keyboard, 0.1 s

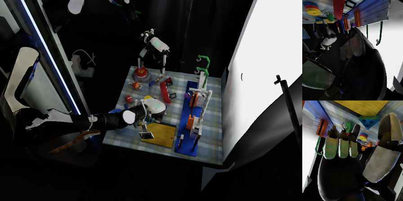R -12 783 485, -32 87 38, -77 0 -64, 52, tips 48 116 70, 59 45 83, 27 85 -4, 45 78 -12, 57 81 -32. L 6 696 730, -32 36 -88, 93 -5 -36, 95, tips 30 -134 75, 36 -13 85, 18 -76 6, 34 -76 -8, 48 -75 -21. Camera 815, 0 79 61, 100 0 0

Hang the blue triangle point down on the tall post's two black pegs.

R> d1 r1 s1 z6
